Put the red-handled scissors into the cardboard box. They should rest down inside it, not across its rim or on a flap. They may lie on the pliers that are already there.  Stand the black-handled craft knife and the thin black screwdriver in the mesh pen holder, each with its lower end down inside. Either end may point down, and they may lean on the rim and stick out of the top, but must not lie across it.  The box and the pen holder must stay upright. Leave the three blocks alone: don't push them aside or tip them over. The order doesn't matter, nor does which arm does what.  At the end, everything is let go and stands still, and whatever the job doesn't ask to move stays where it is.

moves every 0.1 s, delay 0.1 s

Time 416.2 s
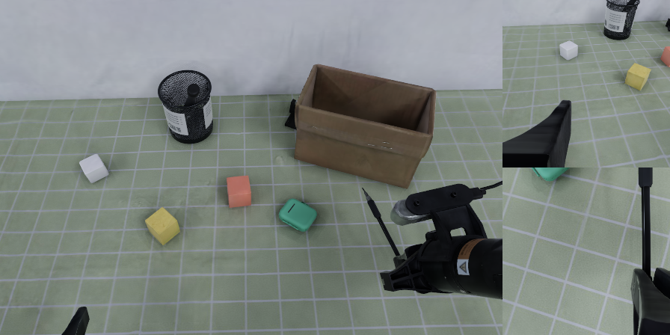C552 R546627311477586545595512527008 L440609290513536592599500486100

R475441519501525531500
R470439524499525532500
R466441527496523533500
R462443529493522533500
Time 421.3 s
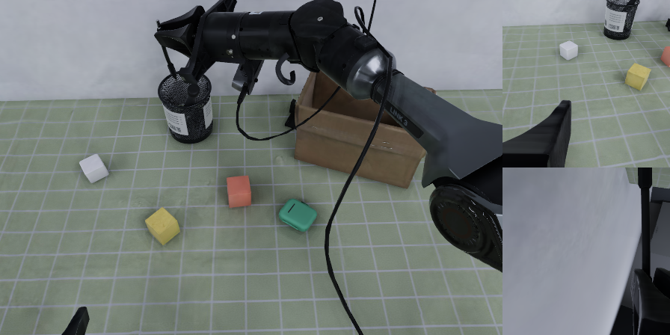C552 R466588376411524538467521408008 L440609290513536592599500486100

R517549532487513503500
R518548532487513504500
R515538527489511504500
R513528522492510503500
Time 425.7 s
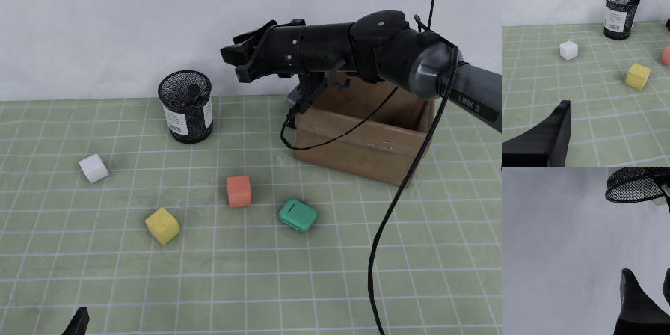C552 R489595379422538550444494417025 L440609290513536592599500486100

R501498499
R501498499
R501498499
R501498499
R501498499
R500498500
R500498500
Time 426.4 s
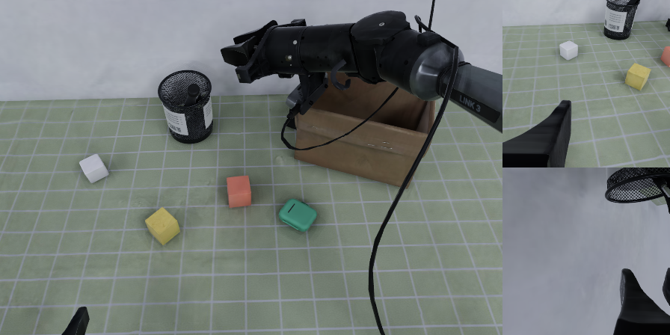C552 R489595379422537550444494417025 L440609290513536592599500486100

R500498500
R500498500
R500498500
R500498500
R500498500
R500498500
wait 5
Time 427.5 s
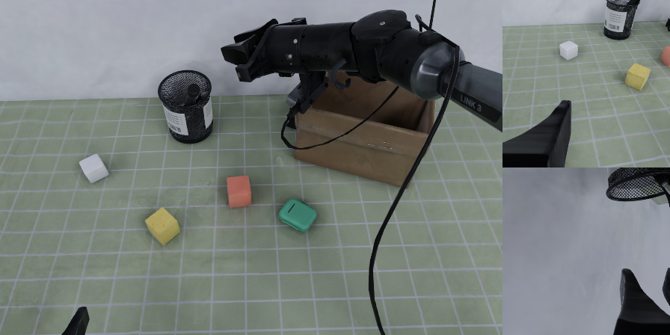C552 R489595379422537551444495418025 L440609290513536592599500486100

hold
R504491496
R508482492502501501500
R511474490
R512472490503501501500
R509481494
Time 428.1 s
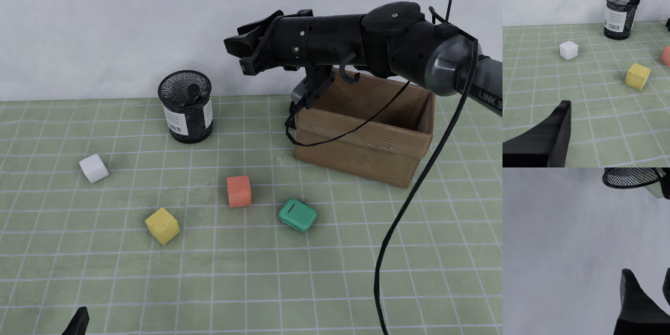C552 R491588376422535552443496418025 L440609290513536592599500486100

R506493497
R503501499
R501504500
R501503500
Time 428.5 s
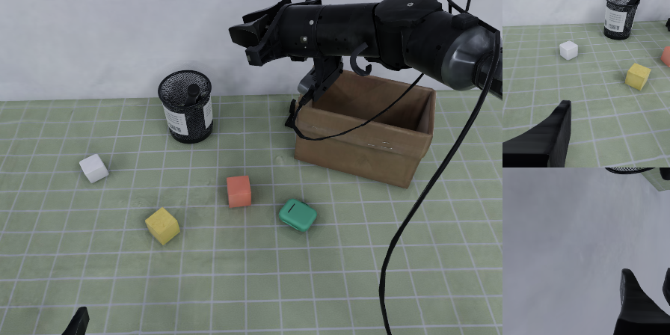C552 R493584375422534553443497418025 L440609290513536592599500486100

R501502500
R501502500
R501502500
R501502500
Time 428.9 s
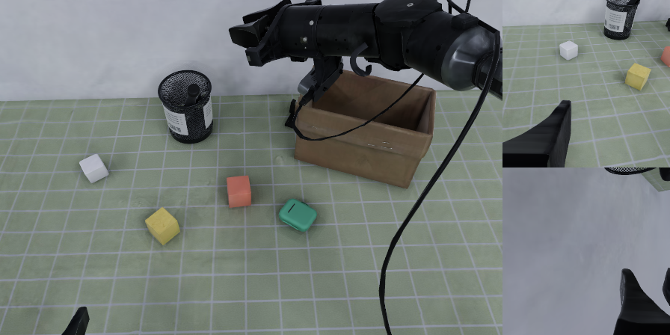C552 R493585375422534553443497418025 L440609290513536592599500486100

R501502500
hold
hold
hold
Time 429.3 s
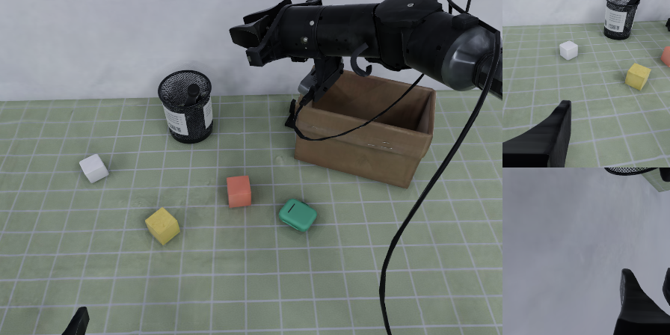C552 R493585375422534553442496418025 L440609290513536592599500486100

hold
hold
hold
hold
